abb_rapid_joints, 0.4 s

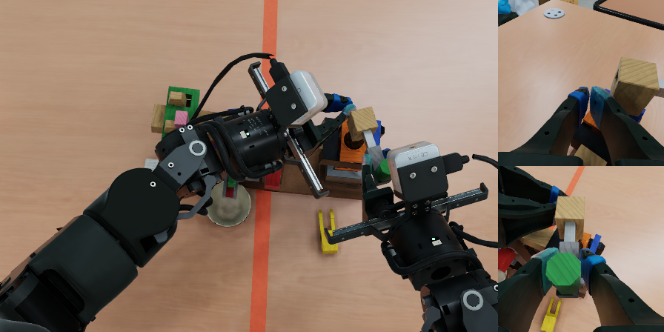R joints -26 26 -9 118 19 -1 -22, 269 -127 197, 84 28 -46, 31 -95 -1, 15. L joints -25 -12 49 66 -20 -24 -1, 338 -96 174, 44 -86 -26, -89 -46 0, 0. Camera 44 4 914, 29 1 -96, 3 -100 0
T_ROB_R: MoveAbsJ [-26.1,26.3,-9.3,118.3,19.0,-1.3,-21.7], vmax, fine, tool0;
T_ROB_R: g_MoveTo 14.8;
T_ROB_L: MoveAbsJ [-25.1,-12.3,48.6,65.8,-19.9,-23.9,-0.7], vmax, fine, tool0;
T_ROB_L: g_MoveTo 0.0;

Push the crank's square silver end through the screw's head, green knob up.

T_ROB_R: MoveAbsJ [-23.0,25.6,-10.3,117.1,18.9,-1.5,-23.6], vmax, fine, tool0;
T_ROB_R: g_MoveTo 0.0;
